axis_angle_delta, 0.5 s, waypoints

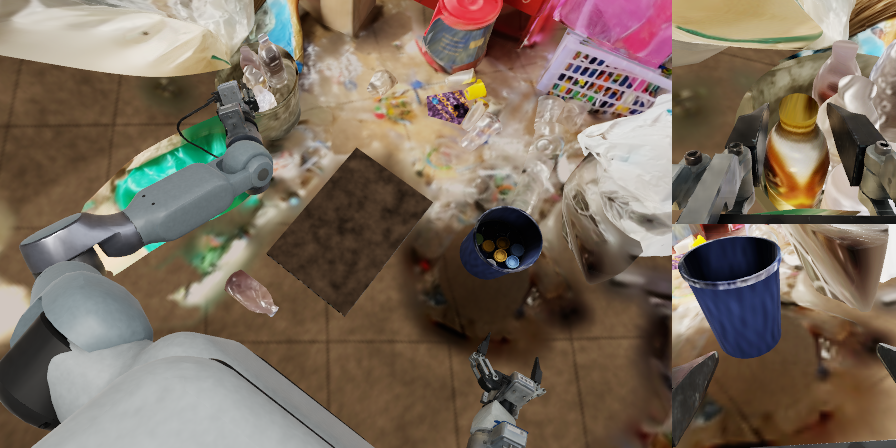R 377 -264 218, 89 13 -44, 14 -99 0, 101. L 506 573 218, 57 71 -41, 80 -59 8, 38. Camera 141 6 1193, 23 17 -96, 59 -81 0

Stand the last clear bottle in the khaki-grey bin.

right position: 0.0 0.0 0.0; rotation: 0.09 0.41 -0.91 0.1
left position: -3.7 -5.0 3.9; rotation: -0.25 0.65 -0.72 24.9; gripper: 4.3
